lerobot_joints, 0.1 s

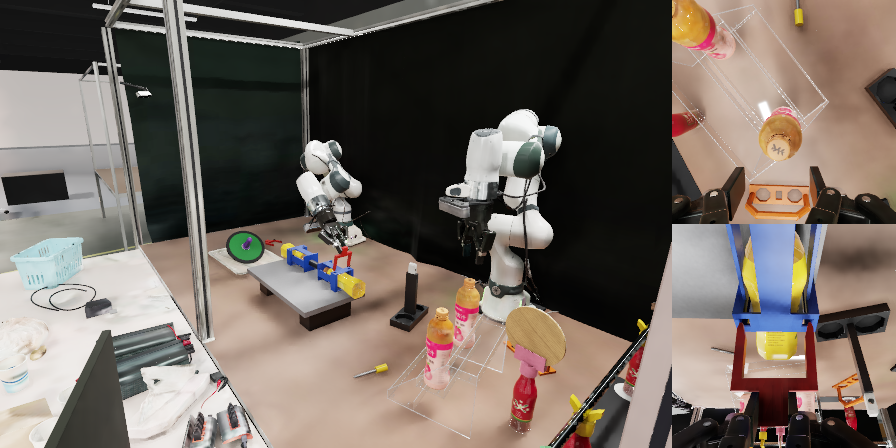R joints 17 40 40 -88 20 153 113, 491 148 269, -3 74 -68, -100 -4 0, 26. L joints 20 -31 -6 -136 -3 107 37, 381 626 362, 1 0 -100, -33 -94 0, 57. Camera 1284 1222 755, -56 -78 -28, -82 58 0
{"right_j1.pos": 17.0, "right_j2.pos": 39.9, "right_j3.pos": 40.1, "right_j4.pos": -88.5, "right_j5.pos": 20.4, "right_j6.pos": 152.5, "right_j7.pos": 113.2, "right_grip.pos": 29, "left_j1.pos": 20.4, "left_j2.pos": -31.2, "left_j3.pos": -5.6, "left_j4.pos": -136.4, "left_j5.pos": -3.0, "left_j6.pos": 106.5, "left_j7.pos": 36.9, "left_grip.pos": 65}

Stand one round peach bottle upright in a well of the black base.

{"right_j1.pos": 17.4, "right_j2.pos": 40.2, "right_j3.pos": 39.8, "right_j4.pos": -87.7, "right_j5.pos": 20.3, "right_j6.pos": 152.2, "right_j7.pos": 113.7, "right_grip.pos": 0, "left_j1.pos": 20.6, "left_j2.pos": -29.9, "left_j3.pos": -5.8, "left_j4.pos": -135.3, "left_j5.pos": -2.8, "left_j6.pos": 106.1, "left_j7.pos": 36.5, "left_grip.pos": 65}
